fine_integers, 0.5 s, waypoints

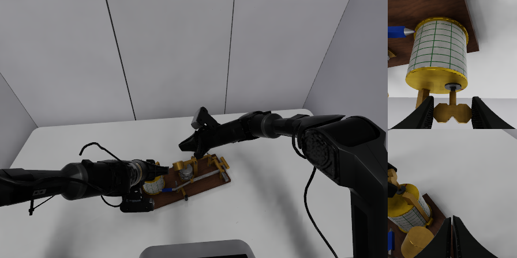R 429 -7 125, 19 84 -51, 94 -31 -16, 0. L 361 112 110, 65 -5 -76, 7 100 -1, 35. Camera -36 -13 635, 73 -4 -69, -7 -100 -1
42895,-693,12542,-18884,-12387,-9283,0,36109,11212,11046,785,24349,-379,3512

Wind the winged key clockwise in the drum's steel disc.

42880,-698,12531,-18886,-12388,-9274,0,35805,11224,11052,852,24355,-389,2250
